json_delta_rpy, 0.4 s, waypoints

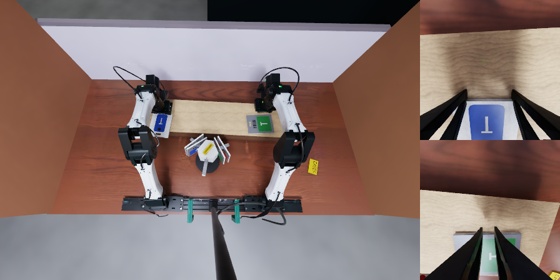R 488 -247 115, 25 1 -97, 6 -100 1, 20. L 477 281 92, 19 -2 -98, -10 -100 0, 70. Camera 23 32 896, 34 -1 -94, 1 -100 1

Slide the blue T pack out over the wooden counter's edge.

{"right": {"position": {"x": -0.3, "y": 1.0, "z": -4.2}, "rotation": {"roll": -0.2, "pitch": 0.5, "yaw": 0.9}, "grip": 0.21}, "left": {"rotation": {"roll": -0.1, "pitch": 0.1, "yaw": 0.2}}}
